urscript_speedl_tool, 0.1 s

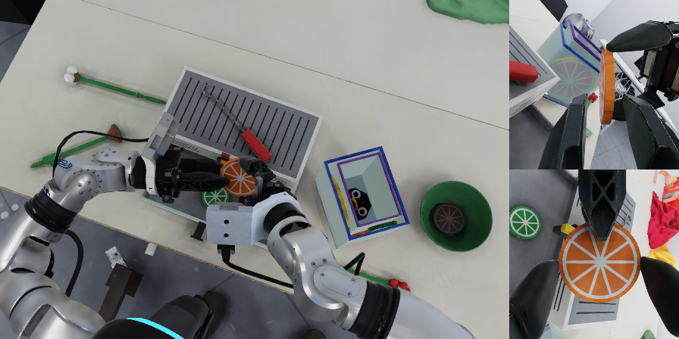R -15 662 164, -46 62 63, 4 -70 71, 61. L -46 670 173, 100 0 -5, -3 -71 -70, 26. Camera 827, 0 96 26, 100 0 0

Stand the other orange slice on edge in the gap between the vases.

speedl(in_tool([0.000, 0.000, 0.000, 0.00, 0.00, 0.00]), a=5) # right
rq_move(84) # right
speedl(in_tool([-0.003, -0.004, 0.001, -0.03, -0.05, 0.00]), a=5) # left
rq_move(191) # left
